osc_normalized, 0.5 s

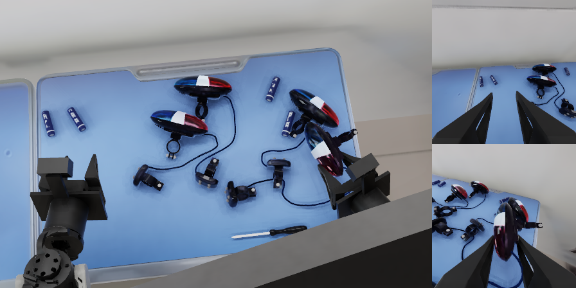R 328 -237 53, 89 18 -42, 21 -98 2, 41. L 442 172 129, 86 -29 -43, -30 -95 3, 43. Camera 150 37 964, 29 -9 -95, -31 -95 0

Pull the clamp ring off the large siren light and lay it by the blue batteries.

[0.012, 0.009, 0.019, -0.276, -0.112, 0.198, 1.00, -0.030, -0.262, 0.017, -0.031, 0.095, -0.295, 0.03]
